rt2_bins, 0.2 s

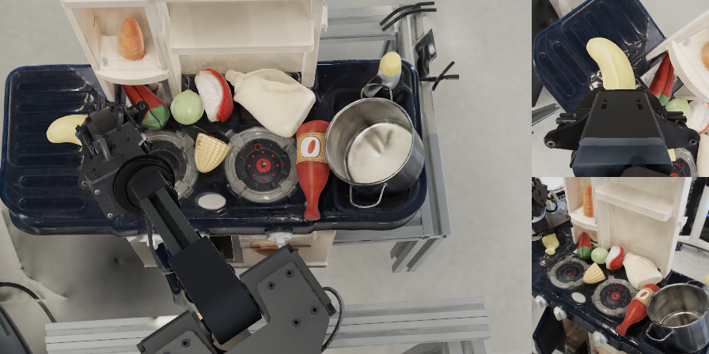R 257 134 65, 37 19 -91, 73 -67 15, 28. Camera -32 7 842, 30 -3 -95, -9 -100 0

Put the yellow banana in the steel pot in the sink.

0 116 113 138 110 140 139 255
